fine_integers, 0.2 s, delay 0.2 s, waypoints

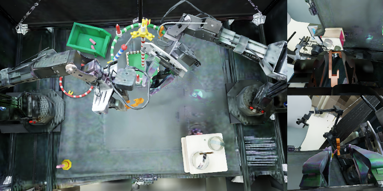R 1 -9 417, -84 52 -14, 36 73 58, 32. L -41 68 362, -36 -53 -77, 93 -23 -28, 26. Camera -165 19 1052, 21 -1 -98, -4 -100 0
59,-854,41715,661,-17848,-8658,3176,-4109,6815,36197,21183,18280,-9781,2602

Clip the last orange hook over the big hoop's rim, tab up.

-608,-358,41515,648,-17853,-8692,3370,-3929,6712,36464,21149,18029,-9910,0
